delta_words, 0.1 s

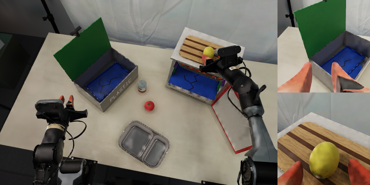R 296 663 475, -21 44 87, 97 0 23, 61. L -259 657 282, -3 39 92, 100 1 2, 25. Camera 970, 0 90 43, 100 0 0

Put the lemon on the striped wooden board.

R left 4 down 3 away 13 tipaway 1 open 1 L right 0 open 1
